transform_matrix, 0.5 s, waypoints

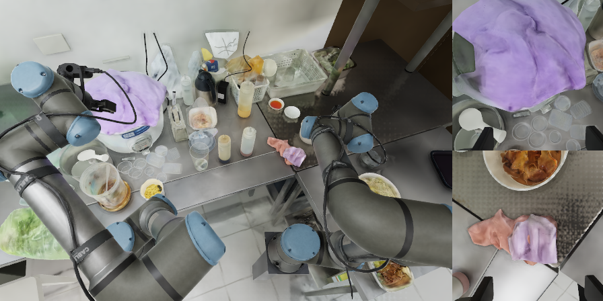R 430 -443 182, 16 20 -97, -60 -76 -26, 87. L 371 373 433, 49 2 -87, 2 -100 -2, 88. Camera -176 -35 1070, 53 -2 -85, 0 -100 2
right matrix: 0.785 -0.599 0.157 0.430 -0.619 -0.759 0.202 -0.443 -0.002 -0.256 -0.967 0.182; gripper: 0.087
left matrix: 0.869 0.017 0.494 0.371 0.006 -1.000 0.024 0.373 0.494 -0.018 -0.869 0.433; gripper: 0.088

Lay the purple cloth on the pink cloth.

right matrix: 0.785 -0.599 0.157 0.430 -0.619 -0.759 0.202 -0.442 -0.002 -0.256 -0.967 0.194; gripper: 0.088
